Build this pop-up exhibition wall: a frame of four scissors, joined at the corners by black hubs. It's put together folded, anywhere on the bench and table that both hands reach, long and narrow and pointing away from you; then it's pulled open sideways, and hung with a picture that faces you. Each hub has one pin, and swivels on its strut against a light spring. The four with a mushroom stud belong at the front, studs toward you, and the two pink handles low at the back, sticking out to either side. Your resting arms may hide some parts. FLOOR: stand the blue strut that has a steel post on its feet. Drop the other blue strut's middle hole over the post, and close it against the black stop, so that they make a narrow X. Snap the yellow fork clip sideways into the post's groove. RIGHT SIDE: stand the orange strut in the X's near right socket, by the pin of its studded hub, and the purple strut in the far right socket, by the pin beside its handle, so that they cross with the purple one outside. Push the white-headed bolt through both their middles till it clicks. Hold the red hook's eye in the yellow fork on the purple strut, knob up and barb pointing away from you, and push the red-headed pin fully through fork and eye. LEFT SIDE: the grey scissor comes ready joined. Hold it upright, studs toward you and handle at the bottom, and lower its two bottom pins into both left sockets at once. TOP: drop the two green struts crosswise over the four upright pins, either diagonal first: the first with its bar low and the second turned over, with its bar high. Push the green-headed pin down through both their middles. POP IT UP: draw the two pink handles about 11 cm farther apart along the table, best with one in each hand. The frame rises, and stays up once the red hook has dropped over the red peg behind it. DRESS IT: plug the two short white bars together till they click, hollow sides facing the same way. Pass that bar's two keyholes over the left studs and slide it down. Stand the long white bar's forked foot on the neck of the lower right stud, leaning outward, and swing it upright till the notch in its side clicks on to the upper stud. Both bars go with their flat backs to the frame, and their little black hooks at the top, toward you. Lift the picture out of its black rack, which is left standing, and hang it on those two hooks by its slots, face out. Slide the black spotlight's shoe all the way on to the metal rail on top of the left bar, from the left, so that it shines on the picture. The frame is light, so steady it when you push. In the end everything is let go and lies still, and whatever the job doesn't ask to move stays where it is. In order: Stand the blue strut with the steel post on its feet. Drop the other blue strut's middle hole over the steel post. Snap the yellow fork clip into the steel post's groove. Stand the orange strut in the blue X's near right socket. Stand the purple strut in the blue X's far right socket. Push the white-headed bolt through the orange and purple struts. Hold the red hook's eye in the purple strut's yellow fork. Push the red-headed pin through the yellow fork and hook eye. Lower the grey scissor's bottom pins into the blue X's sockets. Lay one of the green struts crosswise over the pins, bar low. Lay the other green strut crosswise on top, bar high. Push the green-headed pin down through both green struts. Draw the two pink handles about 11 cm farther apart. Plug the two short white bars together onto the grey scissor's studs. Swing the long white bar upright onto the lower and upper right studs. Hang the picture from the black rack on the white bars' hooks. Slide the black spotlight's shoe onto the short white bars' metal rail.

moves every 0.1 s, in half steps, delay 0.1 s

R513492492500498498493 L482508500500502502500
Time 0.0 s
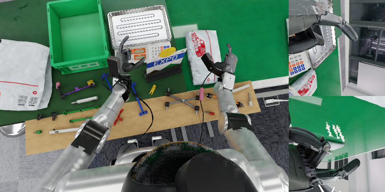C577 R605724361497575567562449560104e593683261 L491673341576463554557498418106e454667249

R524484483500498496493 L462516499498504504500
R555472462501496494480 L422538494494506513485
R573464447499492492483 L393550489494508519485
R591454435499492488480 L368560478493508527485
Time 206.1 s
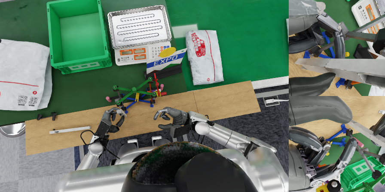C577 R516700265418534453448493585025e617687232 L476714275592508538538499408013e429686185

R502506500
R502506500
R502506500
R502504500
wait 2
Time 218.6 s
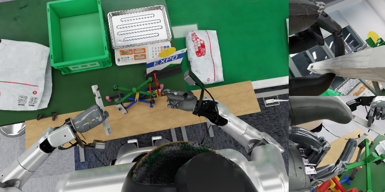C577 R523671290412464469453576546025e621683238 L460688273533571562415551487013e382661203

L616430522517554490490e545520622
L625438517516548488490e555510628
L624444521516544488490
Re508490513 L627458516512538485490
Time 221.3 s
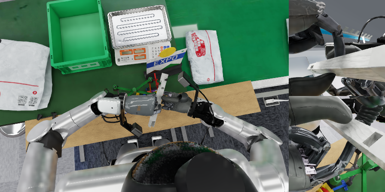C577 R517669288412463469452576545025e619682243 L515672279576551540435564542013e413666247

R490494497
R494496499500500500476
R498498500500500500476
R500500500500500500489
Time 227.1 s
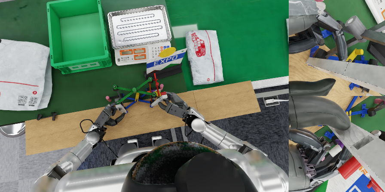C577 R519705290405530488491511599013e609691229 L475725282596514522524489404024e414684206

R498508502497496494490 L502502498500498500474
R500510504497498496490 L500500500500500500490
R500508502 L500500500500500500490
R500506500 L500500500500500500490
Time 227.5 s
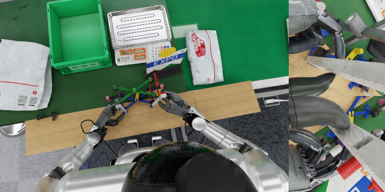C577 R519706291407533486490513599013e610690230 L475726281596514523525489404013e415684206

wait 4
R498500500
R496500500
R496502501
R496506501
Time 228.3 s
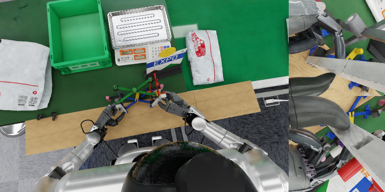C577 R519707291407533486490514599013e610690230 L475726281596514523525489404013e415684206

R498506502
R498506502
R498506502
R498508502
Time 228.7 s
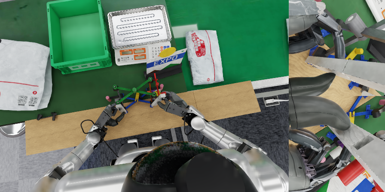C577 R518708291407533485490514598013e609691230 L475726281596514523525489404013e415684206

R498510502
R498510500
R498508500
R498508498
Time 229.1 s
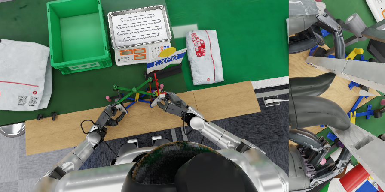C577 R518710291407533485489514598013e608691231 L475726281596514523525489404013e415684206

R500508498
R498510498
R498510498
R498508498
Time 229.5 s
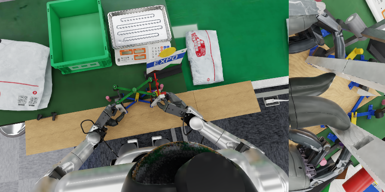C577 R518712291407533486490513599013e607691231 L475726281596514523525489404013e415684206

R498508498
R500506498
R500502498
hold
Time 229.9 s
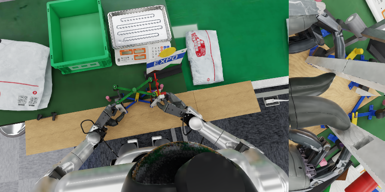C577 R518713291407533486490513599013e607691231 L475726281596514523525489404013e415684206

hold
R498502498498498498490
hold
R497500496501500494490
R495500495501500492490
R494500497501500492490
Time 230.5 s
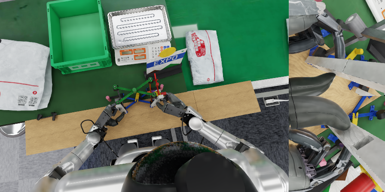C577 R517712291408536486490514599013e607691231 L475726281596514523525489404013e415684206

R492500497501500492490
R492500497501500490490
R492500499503500490490
R492500499503500492490
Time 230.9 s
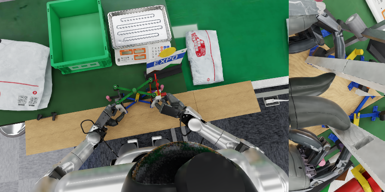C577 R515713290410542486491513599013e607691231 L475726281596514523525489404013e415684206

R492500499501500492490
R490498499501500494490
R486498496501500494490
R484498496
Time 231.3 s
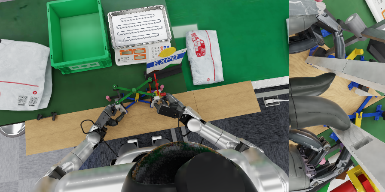C577 R514713290413547488493512599013e607691231 L475726281596514523525489404013e415684206

R483498494
R485498492
R485498492 L504500499
R487498490 L504500499
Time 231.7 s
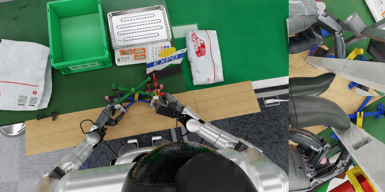C577 R513713291413548489494512599013e606692232 L474726282596514524525490404013e415684206

R500500500500500500490 L504500497
L506500497
L506500497
L504500497
L504500497
R496500498500498498490 L506500497
R494498497500498496490 L506500497
R494498497501496494490 L504500497
R491498495 L504500497
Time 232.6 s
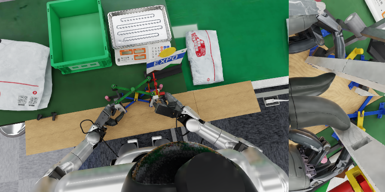C577 R513713291414550489494512599013e606691232 L474726282596514524526490404013e415684206

R489498495 L506500497
R485498492 L506500497
R481498492 L506500497
R481498490 L506500497
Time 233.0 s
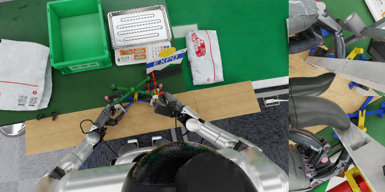C577 R513713292414551490494511599013e605692233 L474726282596514524526490404013e415684206

R479498487 L507500495
R480498485 L509500495
R480498483 L511500495
R500500500500500500490 L511500495
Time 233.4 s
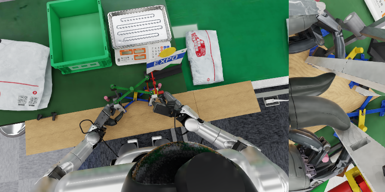C577 R512713292414551490495511599013e605692233 L473726282596514525526490404013e415684206

L511500495
L511500495
L511500495
L511500495
R496500498 L513500496
R496500498 L513500496
R493500495 L515500494
R491500495500496500490 L517500494
R489500493 L519500494
R485500490498494500490 L519500494
R483500488498492500490 L521500493
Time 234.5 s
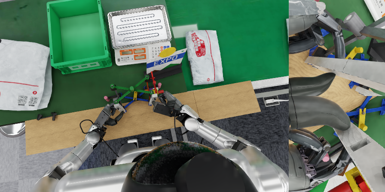C577 R512713293415551491495510599013e604692233 L474726282596514525527490404013e415684206

R482500486498492502490 L523500493
R482500484498492502490 L523500493
R482500482498492502490 L523500491
R482500480498492502490 L523500491
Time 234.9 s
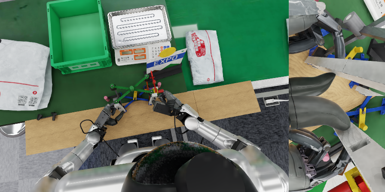C577 R512713294415551490495510599013e604692234 L474726283596515526527490404013e415685206

R482500480498494502490 L523500491
R482500480498494502490 L521500491
R482500480498494502490 L521500491
R482500480498492502490 L523500491
R482500480498492502490 L523500491
R482500480498494502490 L521500491
R482500480496494501490 L521500491498506500490
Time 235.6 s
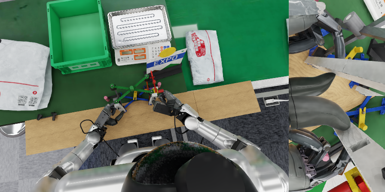C577 R512713294415551490494509599013e604692234 L474726283595515526527490404013e415685206

R482500480496492501490 L521500491498506500490
R484500480498492502490 L521500491498506498490
R488500482498492502490 L517500490498506498490
R492500483498490502490 L516500488498506498490
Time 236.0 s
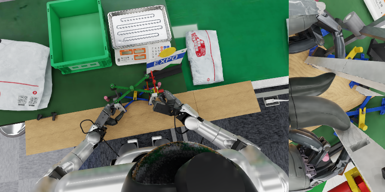C577 R512713294415551490494510599013e604692234 L474726283595515526527490404013e415685206

R494500485498490504490 L514500488498506498490
R497500488498492504490 L512500487
R501500492498494504490 L510500487
R505500495498494502490 L507500489
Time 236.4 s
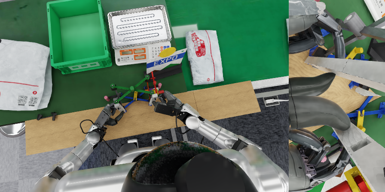C577 R512713292414549486490510599013e606691235 L474726282596515525527490404013e415684205

R506500499 L505500489
R508500501498496502490 L503500490
R506500503 L501500492
R505500505 L500500496
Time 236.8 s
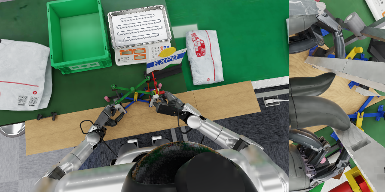C577 R513713292414548483486511598013e607691235 L474726281596514524525489404013e415684205

R503500504 Le507502491
R503500504 Le507502491
R503500504
R503500504
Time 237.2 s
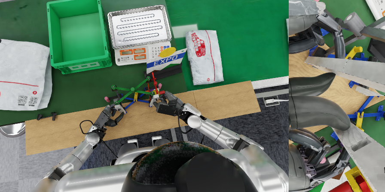C577 R513713292414548482486511598013e607691235 L474725281596514523525489404013e415685204

R503500504
R501500504
hold
hold
hold
